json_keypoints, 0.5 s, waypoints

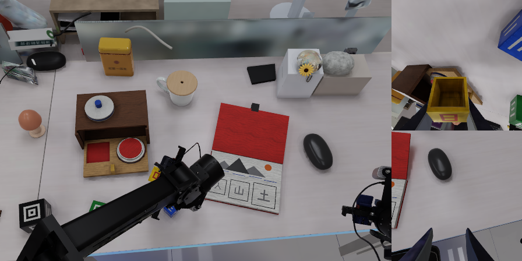R 233 -430 170, 63 -14 -77, -21 -98 0, 39. L 348 34 83, 53 30 -79, -82 43 -39, 38. Camera 30 15 865, 49 -9 -86, -7 -100 7
{"right": {"points": [157.7, -413.4, 261.8, 239.4, -401.1, 169.9, 226.9, -459.1, 170.1]}, "left": {"points": [284.0, -1.9, 178.5, 324.3, 46.2, 72.1, 371.6, 21.2, 94.6]}}

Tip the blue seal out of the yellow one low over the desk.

{"right": {"points": [157.8, -413.2, 261.6, 239.6, -400.7, 169.6, 226.8, -459.4, 169.9]}, "left": {"points": [293.5, 2.5, 181.5, 359.0, 27.6, 83.7, 374.8, 25.6, 95.8]}}
